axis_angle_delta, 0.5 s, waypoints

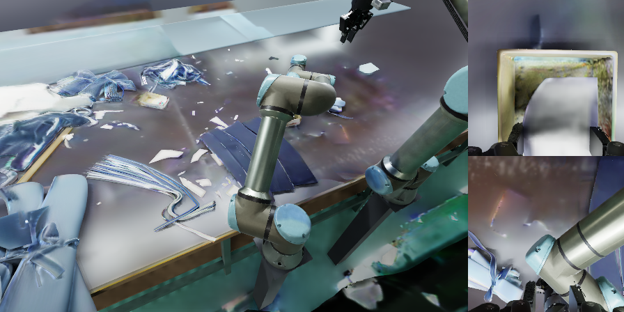R 441 -200 527, 14 0 -99, 1 100 0, 32. L 650 -171 49, 0 0 -100, 15 99 0, 59. Camera -227 612 888, 61 -30 -74, -44 -90 0

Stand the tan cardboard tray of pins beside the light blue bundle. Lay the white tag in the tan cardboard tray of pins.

right position: 0.0 0.0 0.0; gripper: 3.2
left position: -0.1 0.1 -1.0; rotation: 0.05 0.11 0.99 0.1; gripper: 1.9
